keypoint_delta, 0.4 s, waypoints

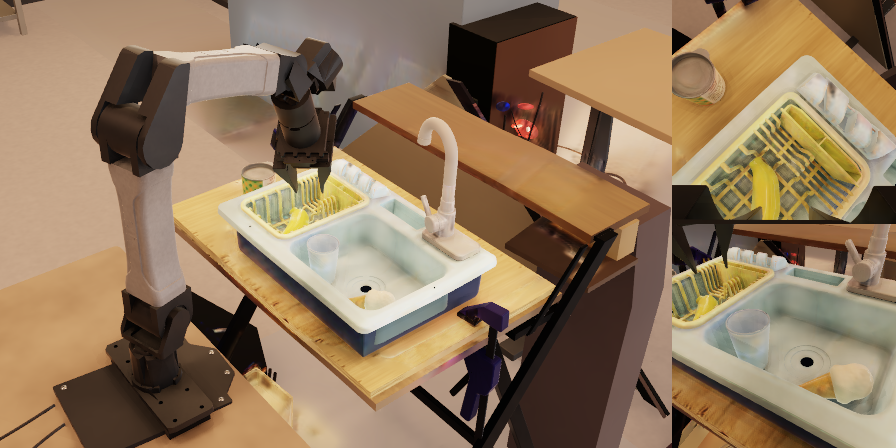R -43 701 1145, 13 87 48, 99 -7 -14, 40. Camera 826, 0 56 83, 100 0 0

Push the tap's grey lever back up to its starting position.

R514505453646459511620412454
